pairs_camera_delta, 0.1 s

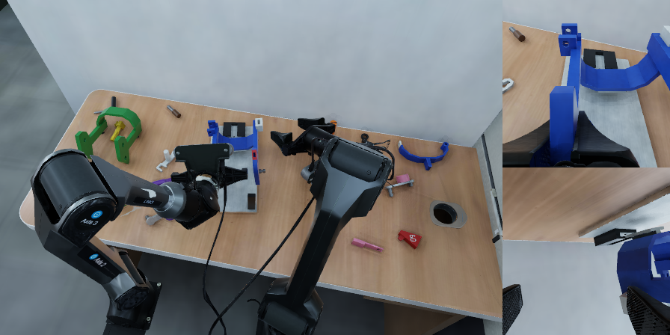R 93 -92 950, -64 -35 68, -76 38 -52, 90. L -86 -8 894, 5 -36 93, 99 -6 -8, 10. Camera 807, 1 -57 -82

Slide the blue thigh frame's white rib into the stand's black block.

R: position x=+1 y=-2 z=-3 rotation rx=+0.2 ry=-0.3 rz=+0.6 grip=+1 | L: position x=-6 y=+0 z=+0 rotation rx=+2.5 ry=-2.8 rz=+3.1 grip=-10
